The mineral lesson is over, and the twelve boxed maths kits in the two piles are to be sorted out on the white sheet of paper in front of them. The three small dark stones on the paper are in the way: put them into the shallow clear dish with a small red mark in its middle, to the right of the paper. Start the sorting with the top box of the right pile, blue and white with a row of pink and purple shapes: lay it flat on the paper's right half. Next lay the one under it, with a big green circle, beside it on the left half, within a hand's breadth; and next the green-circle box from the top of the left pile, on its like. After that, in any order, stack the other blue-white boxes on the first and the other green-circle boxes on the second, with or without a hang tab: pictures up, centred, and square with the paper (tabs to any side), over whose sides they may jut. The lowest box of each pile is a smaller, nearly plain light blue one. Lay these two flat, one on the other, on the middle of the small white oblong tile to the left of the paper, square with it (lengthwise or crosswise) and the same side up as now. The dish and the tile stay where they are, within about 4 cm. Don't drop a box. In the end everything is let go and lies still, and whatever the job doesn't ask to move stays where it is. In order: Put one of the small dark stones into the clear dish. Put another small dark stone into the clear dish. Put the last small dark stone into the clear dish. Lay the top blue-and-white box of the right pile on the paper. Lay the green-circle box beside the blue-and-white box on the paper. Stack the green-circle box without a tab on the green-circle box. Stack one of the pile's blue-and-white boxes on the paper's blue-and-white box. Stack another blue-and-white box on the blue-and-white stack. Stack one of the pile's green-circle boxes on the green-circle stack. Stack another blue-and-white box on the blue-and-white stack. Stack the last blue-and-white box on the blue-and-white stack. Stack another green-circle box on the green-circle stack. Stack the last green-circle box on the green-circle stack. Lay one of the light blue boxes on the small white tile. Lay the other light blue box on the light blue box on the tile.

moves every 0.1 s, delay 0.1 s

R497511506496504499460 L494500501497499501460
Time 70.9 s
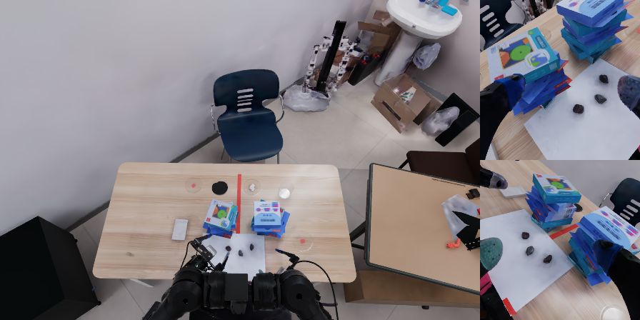C559 R529786311430522567563476574094e573742233 L484792326561532573571518432093e431751244

R494523513492507497460 L488498503494498502460
R488537521488512497470 L478497505489497504460
R485547527485516497489 L473496505486496505460
R482553531482519498500 L469494506486495506460
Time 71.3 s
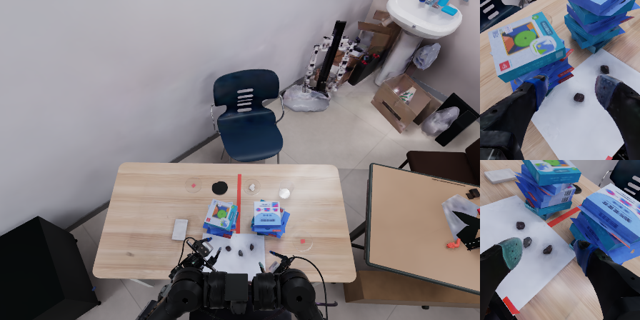C559 R527798317440535572571482568053e567749235 L478793327557543569573511433039e428749245

R481554533482520498500 L469494506485495507469
R481552531483520499500 L470495506486495507486
R482549529483519500500 L472495506487495506500
R486539522487514501500 L478496505490496505500
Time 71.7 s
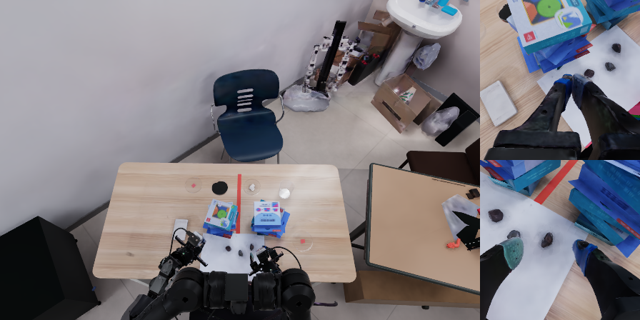C559 R520822330465557574589497545051e550765243 L465792329547565560578502437000e422743249

R490528517491510501500e490516525 L483496505493497504500
R496516508495505500500e502508515 L491497504497498502500
R497506503 L496498503
R500502500 L498499502
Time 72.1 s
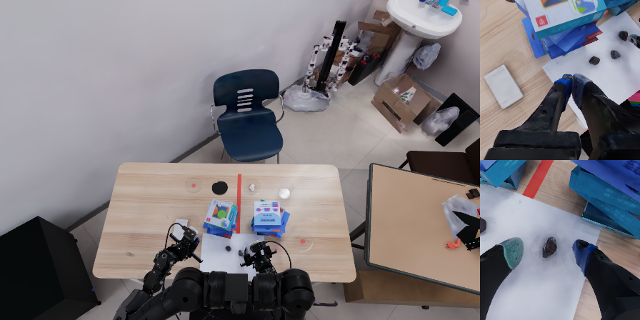C559 R517829334471562573593501537051e545770250 L462791329544570556578500438000e420741251

L498499502
L498498503
L498498503
L498499502
hold
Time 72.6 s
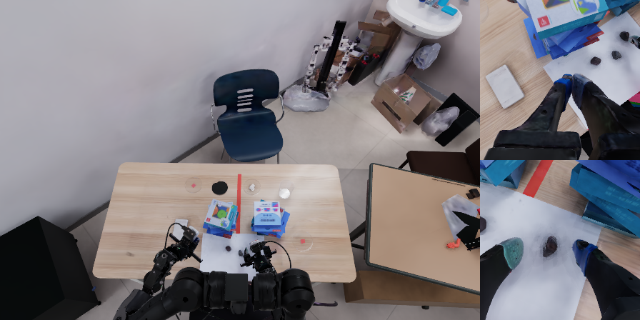C559 R518829334471562573593501537051e545770250 L461791330544570556579501438000e420741252

hold
R499512503
R498523505
R498524505
R497521504e505507518
R497511503e507504512
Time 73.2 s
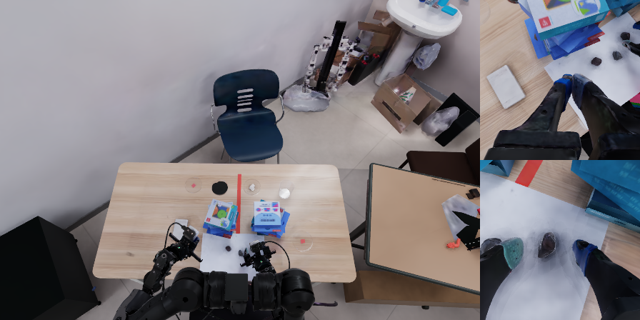C559 R517838336471563572593501536051e545772255 L461791330543570556579501438000e420741252

R499504501
hold
hold
hold
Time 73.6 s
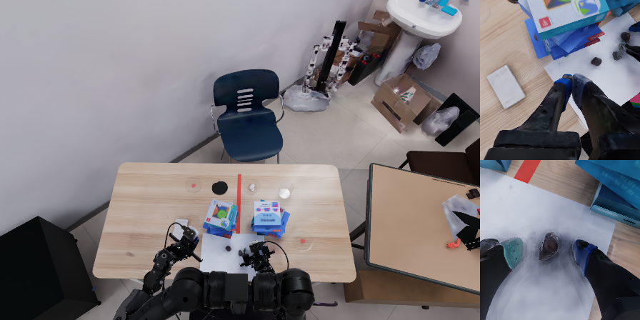C559 R517839336471563572593501537051e546773257 L461791330543570557579501438000e420741252

hold
hold
R500500500500500500460
R500500500500500500460
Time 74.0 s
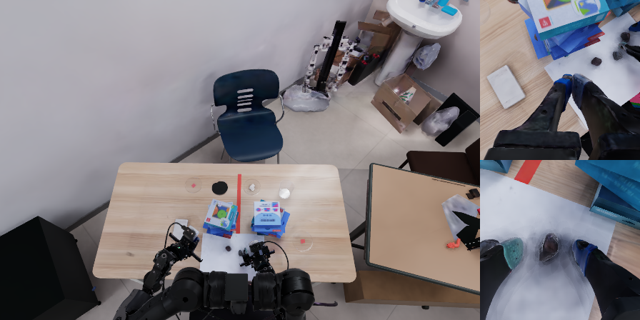C559 R517839336471563572593501537038e546773257 L461791330543570557579501438000e420741252

R500500500500500500470
R500500500500500500489
R500500500500500500489
R500500500500500500489
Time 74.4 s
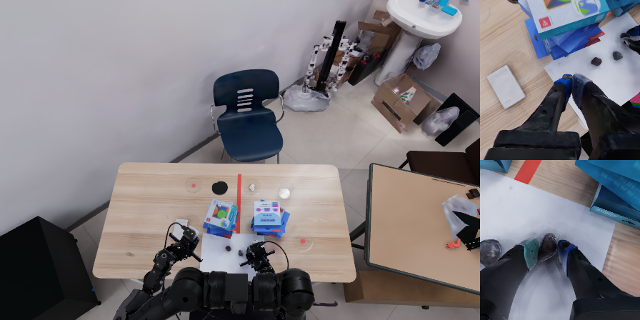C559 R517839336471563572593501537020e547773256 L461791330543570557579501438000e420741252

R503491500
R505482499
R518484495499501500490
R531493489497502499490
R553499487496504497490e530488487
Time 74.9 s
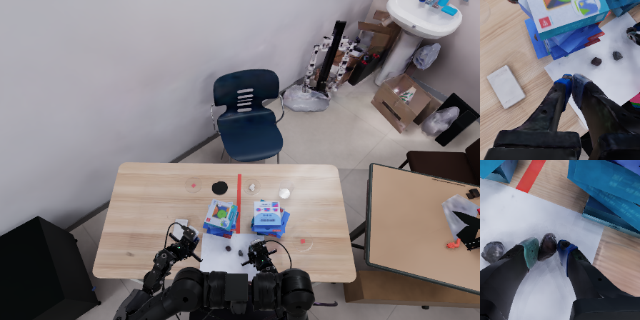C559 R523834335471564572593501536020e552771253 L461791330543570557579501438000e420741252

R561499486496504498490e534486488
R569498490496504497490
R569496494496504498490
R568493509496504498490
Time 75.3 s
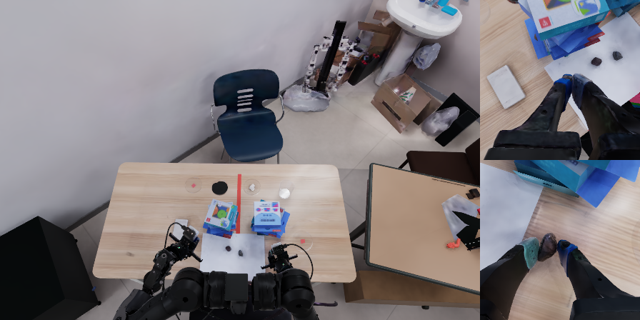C559 R548833331477569569595502531019e563767251 L461791330543570557579501438000e420741252

R565493521496504498490
R555494536496505497490
R546495546497505497490
R530499542498503499490
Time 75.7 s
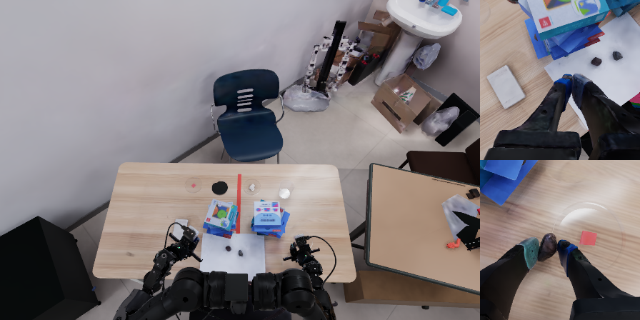C559 R570832342482573566597501525019e571766259 L461791330543570557579501438000e420741252

R521505532498503499490
R510516515
R503522505
R499517499
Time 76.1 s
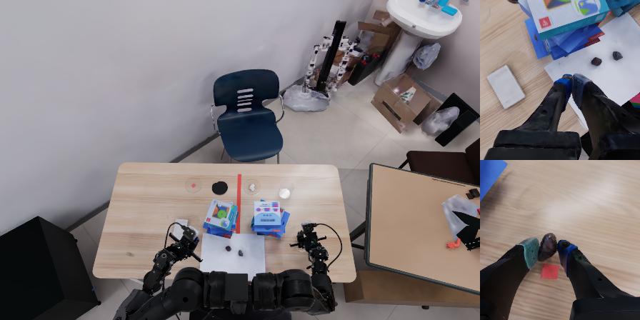C559 R577834351485574566598500522019e572768269 L461791330543570557579501438000e420741252

R499507498
hold
hold
hold
R499500501500499500514
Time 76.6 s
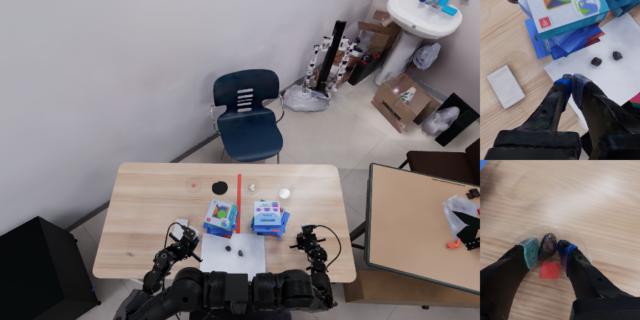C559 R577838350485575565598501522019e571769271 L461791330543570557579501438000e420741252

R499500501500499500514
R500499501501500500511
hold
R500501498
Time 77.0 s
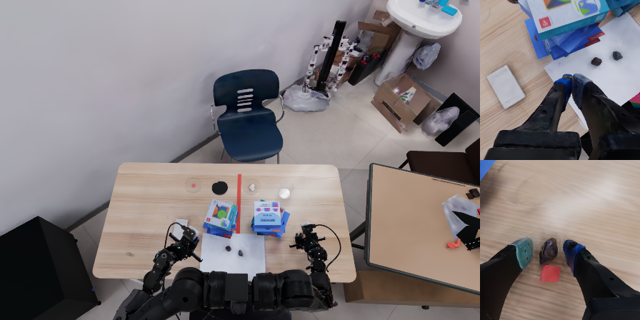C559 R577837351485574565597501522032e571769271 L461791330543570557579501438000e420741252

R500501498
R500501498
R500492499
R500483500
R493480485500497500500
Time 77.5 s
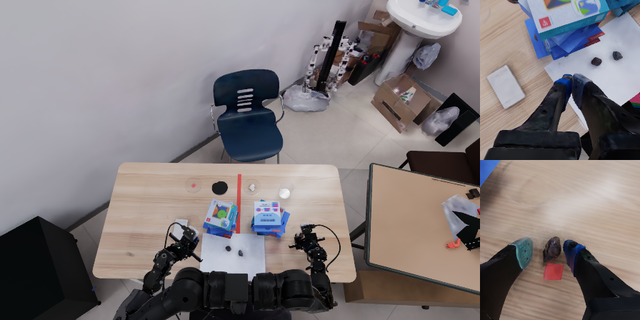C559 R575835350484574565597501523032e571768268 L461791330543570557579501438000e420741252

R487482469500494500500
R471487453499490500500
R462486450499488500500
R448489461500486501500
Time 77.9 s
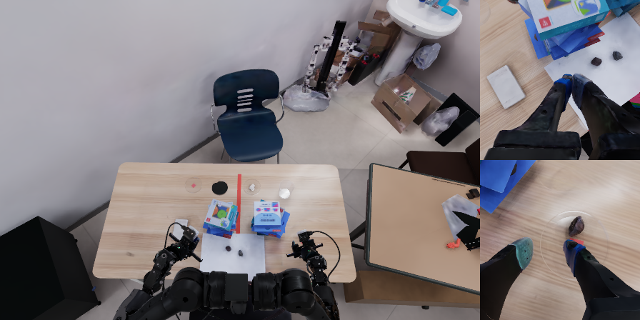C559 R568829338478575563595501532032e573764257 L461791330543570557579501438000e420741252

R440494474500487501500
R431498486501488502500
R429502490500488501500
R429503494500488501500
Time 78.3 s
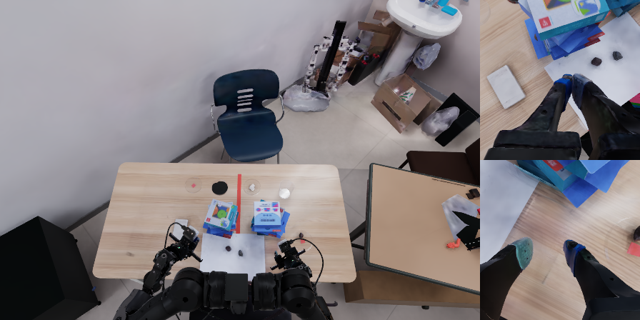C559 R544828328468575558588500548032e569763250 L461791330543570557579501438000e420741252

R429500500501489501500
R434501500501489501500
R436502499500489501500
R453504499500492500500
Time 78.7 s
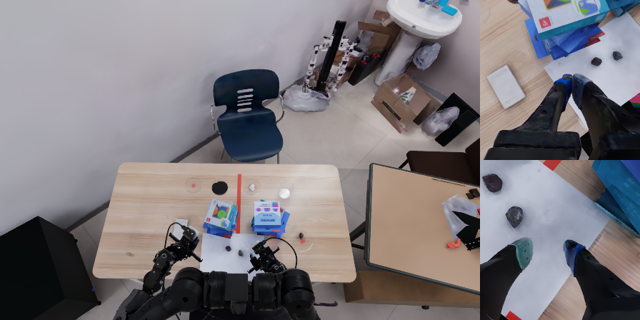C559 R517828328458574553579500562032e560769253 L461791330543570557579501438000e420741252

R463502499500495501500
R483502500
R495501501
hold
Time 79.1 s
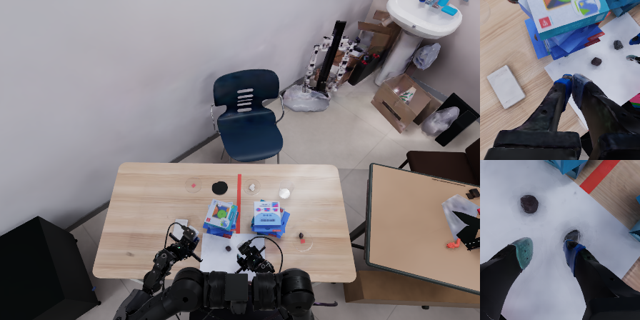C559 R504829327454574550575501566032e554772256 L461791330543570557579501438000e420741252

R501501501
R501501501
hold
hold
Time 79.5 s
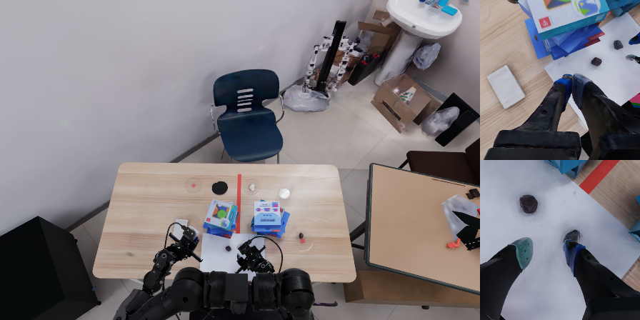C559 R504829328455574550575501566032e554772256 L461791330543570557579501438000e420741252

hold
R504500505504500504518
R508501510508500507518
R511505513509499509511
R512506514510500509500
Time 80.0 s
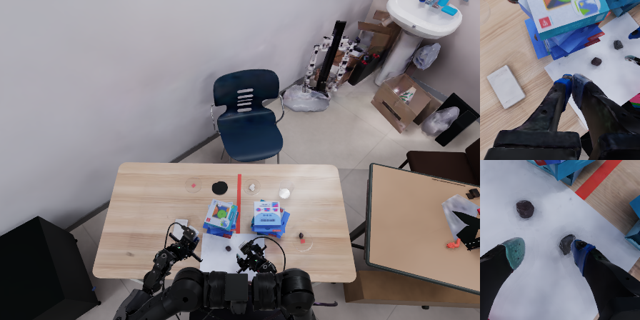C559 R506829330448565556574501568049e556772258 L461791330543570557579501438000e420741252

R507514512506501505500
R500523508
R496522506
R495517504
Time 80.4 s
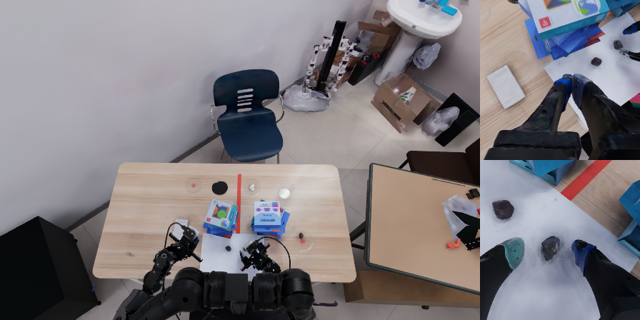C559 R508836335446560560575500567049e555773262 L461791330543570557579501439000e420741252

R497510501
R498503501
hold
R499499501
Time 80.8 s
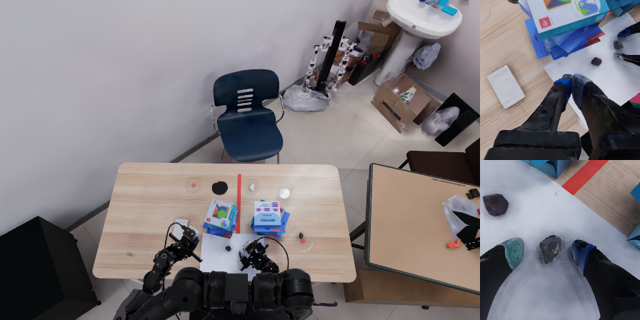C559 R507839335447560559575500567049e554774264 L461791330543570557579501439000e420741252

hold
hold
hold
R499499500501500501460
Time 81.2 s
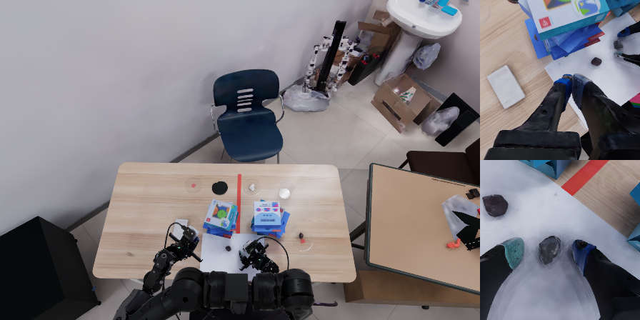C559 R507839335446560560575500567049e554774264 L461791330543570557579501439000e420741252

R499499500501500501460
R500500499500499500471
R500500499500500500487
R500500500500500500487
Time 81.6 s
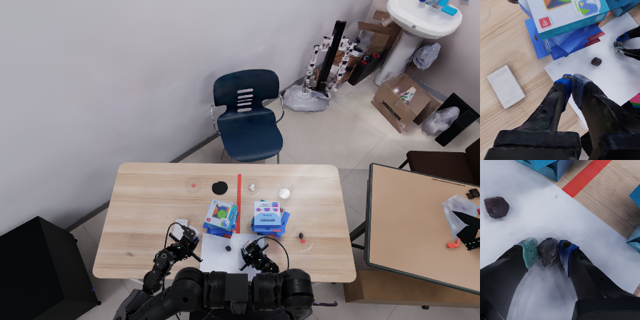C559 R507838335446559560575501567022e554774264 L461791330543570557579501439000e420741252

R500500500500500500487
R503491499
R505481499
R518482496499503500490
R531488494499506500490
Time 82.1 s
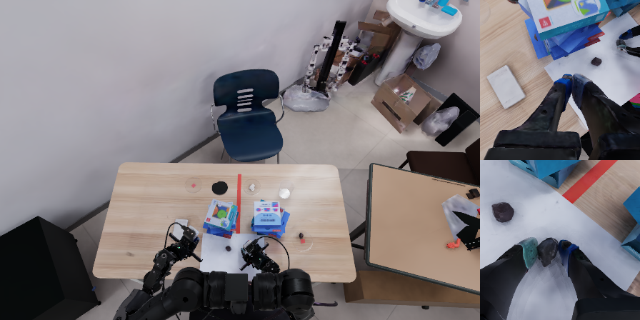C559 R508834335446559560574500567022e556773262 L461791330543570557579501439000e420741252

R549492490498509498490
R558491488497511498490
R565489490497512497490
R566488493497512498490
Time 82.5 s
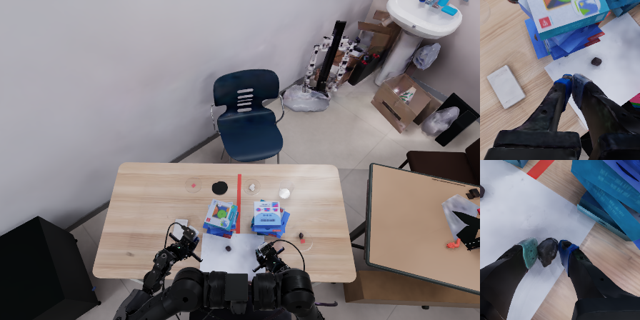C559 R531830331457562565584501555022e565766254 L461791330543570557579501439000e420741252

R567486500497512498490
R567486505496512498490
R565492516497512498490
R563499523497512498490
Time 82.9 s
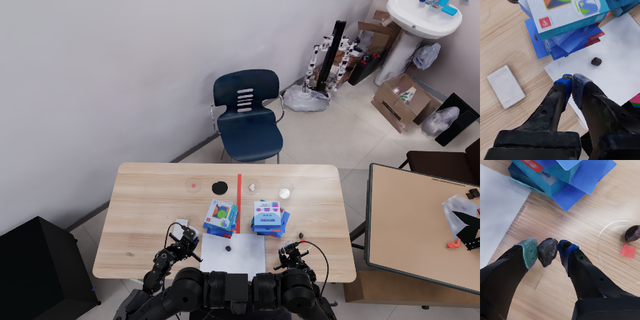C559 R557825332469566568591502541022e573761252 L461791330543570557579501439000e420741252

R559507530496512498490
R555510535497512498490
R541514530498510498490
R531517523499508499490
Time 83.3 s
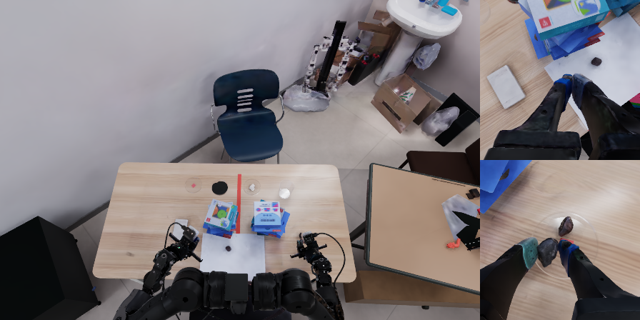C559 R579829343482570569597500525022e575763261 L461791330543570557579501439000e420741252

R515521512499503500490
R506523505
R500515500
R500506499
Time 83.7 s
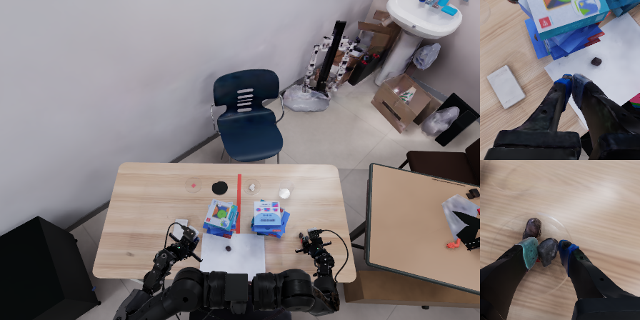C559 R582838346484571568597500523022e574766269 L461791330543570557579501439000e420741252

R500499501
R500499502
hold
hold
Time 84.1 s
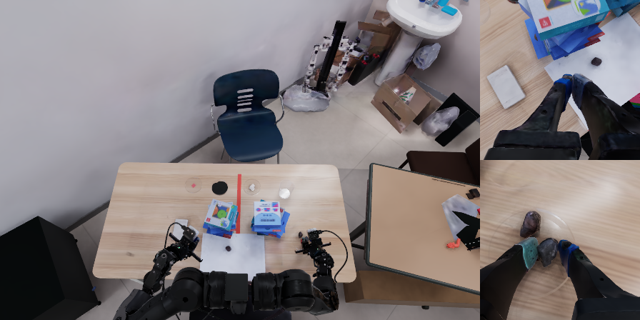C559 R582837346483571568597500523022e574766270 L461791330543570557579501439000e420741252

hold
hold
R500500500500501500514
R500499500500501500514
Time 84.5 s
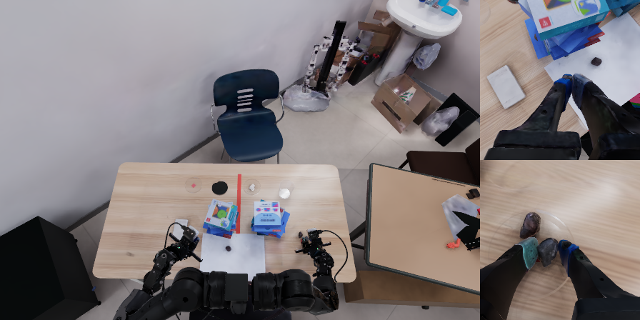C559 R582837346483571569597500523023e574766270 L461791330543570557579501439000e420741252

R500500500500500500511
hold
hold
hold
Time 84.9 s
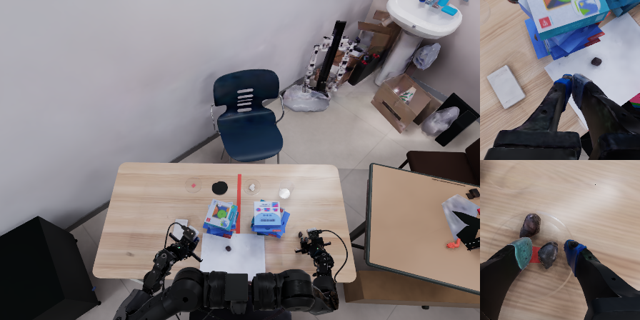C559 R582837346484571569597500523034e574766269 L461791330543570557579501439000e420741252

hold
R500491499
R500482499
R486480490502497500500
R473483480503493500500
R454486468502489502500
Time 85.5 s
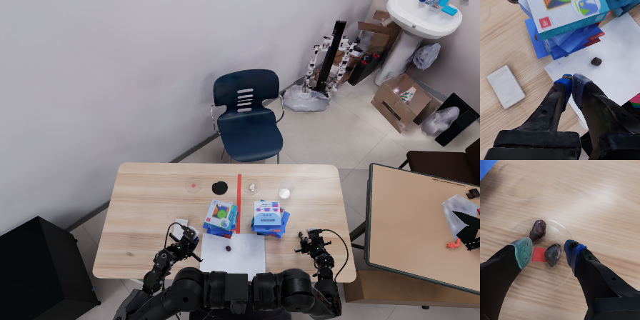C559 R577830343481569570596500527034e575764262 L461791330543570557579501439000e420741252

R445485465503487502500
R438485467504486502500
R436488470504486502500
R431494476504486503500
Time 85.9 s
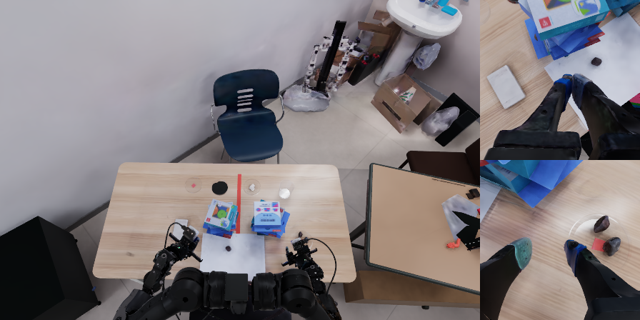C559 R558826333469566568591499541034e574761252 L461791330543570557579501439000e420741252

R430499482504487504500
R429502491504487504500
R429504498503487503500
R430504507504487503500
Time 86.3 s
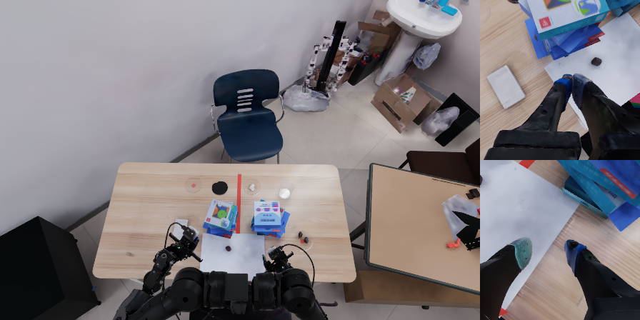C559 R526826327452561564580501560034e566765250 L461791330543570557579501439000e420741252

R431506508503487503500
R435506510503488503500
R438506511503488503500
R453505509502491502500
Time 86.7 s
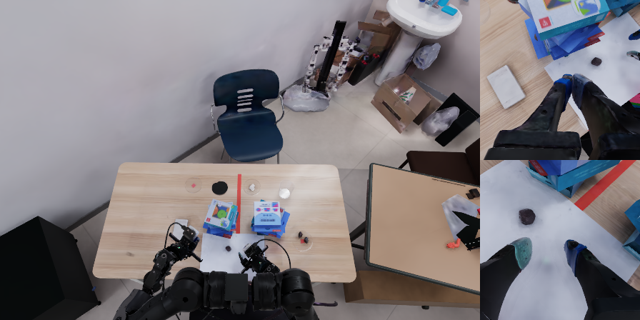C559 R499828331440556557569501573034e556772258 L461791330543570557579501439000e420741252

R465504508502493501500
R483503504501496500500
R494501502
hold
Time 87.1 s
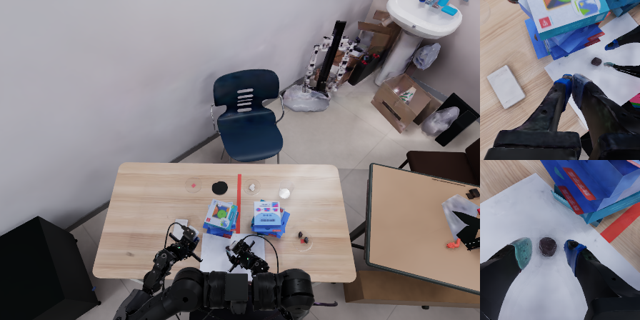C559 R490829333436555554565501576034e550775264 L461791330543570557579501439000e420741252

hold
hold
R496511502500500500516
R491521504500500500516
R492524504500500500510
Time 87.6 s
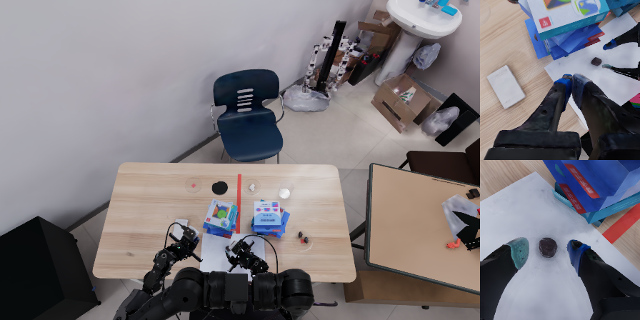C559 R489832333435555554564501577044e549775266 L461791330543570557579501439000e420741252

R494521503
R498513502
R499505500
hold
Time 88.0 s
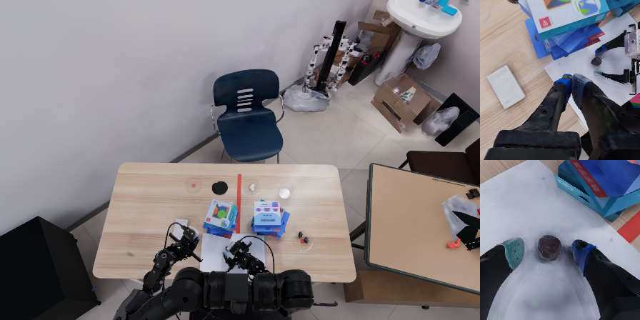C559 R487838334435555553564501577049e545776271 L461791330543570557579501439000e420741252

hold
hold
R500500501500500500460
R500500501500500500460
R500500500500500500471
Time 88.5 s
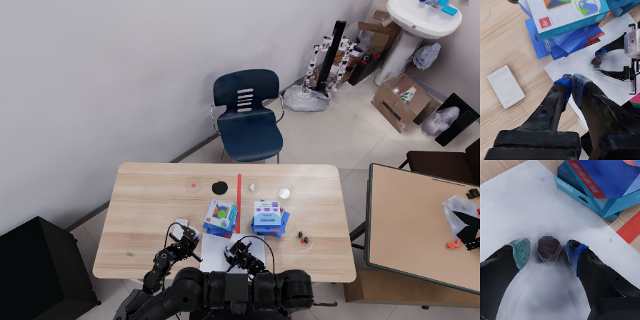C559 R487838334435555553564501577024e545776271 L461791330543570557579501439000e420741252

R499500500500500500485
R499500500500500500485
R500500500500500500485
R503491499
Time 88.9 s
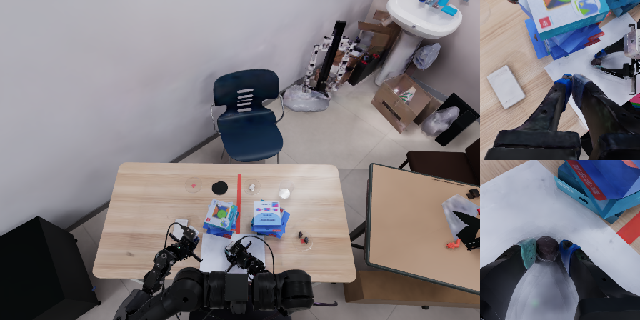C559 R487838334435555553564501577024e546776270 L461791330543570557579501439000e420741252

R505481499
R516481495500504500490
R528487491499507500490
R547491485497510498490
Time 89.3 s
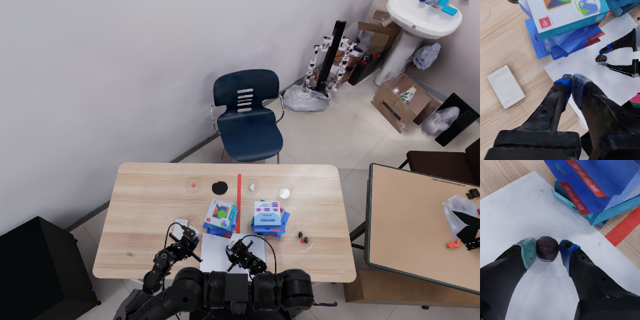C559 R492832333437554556567501574024e551774264 L461791330543570557579501439000e420741252

R558489484497512498490
R565488486498513497490
R566487488498513497490
R567487494497513498490
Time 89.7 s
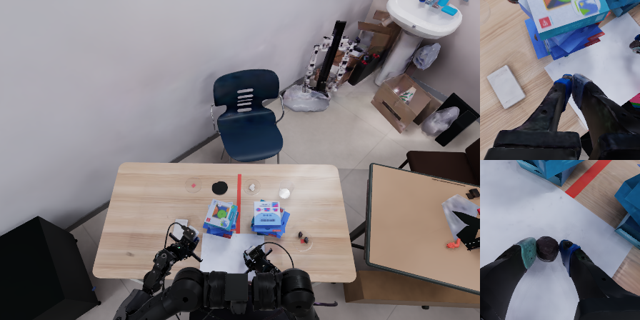C559 R513828328448558563577501563024e560769253 L461791330543570557579501439000e420741252

R567487499497513498490
R567490507498513498490
R567494510497513498490
R567501516497513498490
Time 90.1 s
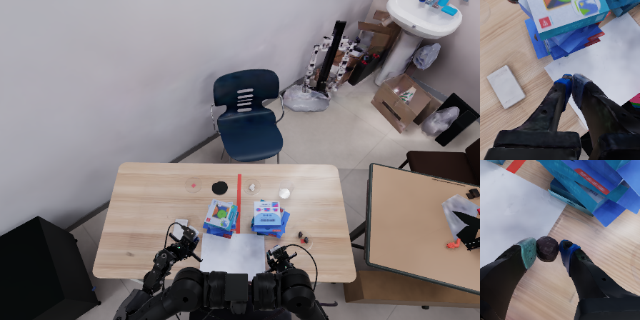C559 R543823329463561570589501546024e570761248 L461791330543570557579501439000e420741252

R567507518497513497490
R563512521497513498490
R560512524497513498490
R547516520498510499490
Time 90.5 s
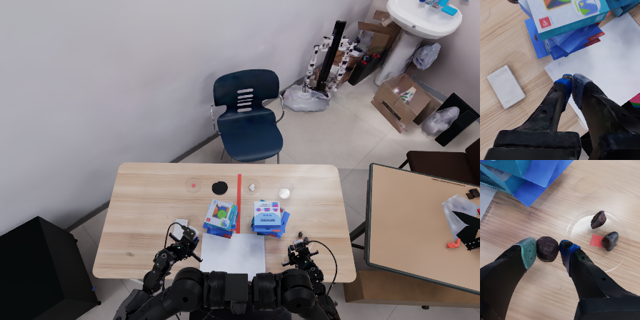C559 R568828336477566572595501530024e574762253 L461791330543570557579501439000e420741252

R536518516498508499490
R520521508499505500490
R508522504
R500515499
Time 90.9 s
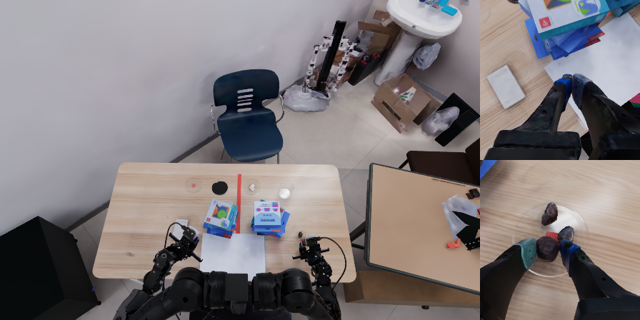C559 R578835340483565574597500522024e574765261 L461791330543570557579501439000e420741252

R500507498
R500502498
hold
hold
